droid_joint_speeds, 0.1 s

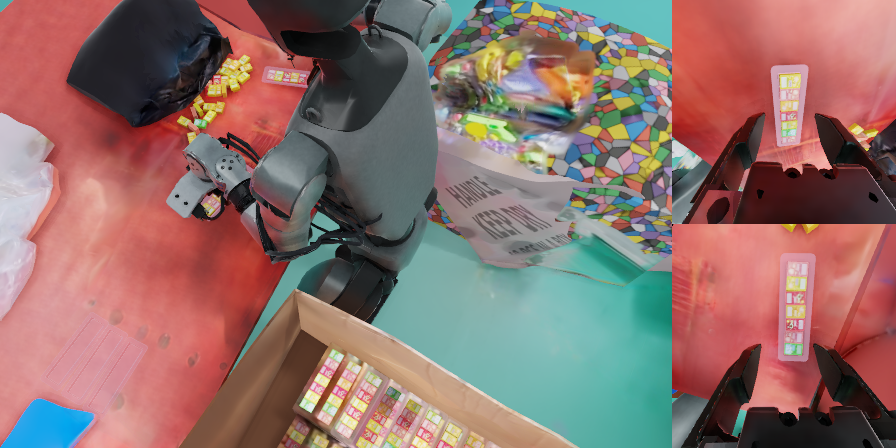R joints -18 -46 14 -1 27 59 25, 228 -237 41, 29 18 -94, 41 -91 -4, 58. L joints -19 6 -16 -4 -94 -15 87, 230 91 43, 15 -6 -99, 98 -12 15, 56. Camera -244 418 1047, 23 -35 -91, -84 -54 0

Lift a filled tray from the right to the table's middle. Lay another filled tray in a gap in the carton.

[0.00, 0.01, 0.00, 0.02, -0.01, -0.02, 0.01, 0.30, -0.01, 0.01, 0.00, 0.01, -0.01, 0.00, -0.01, 0.31]
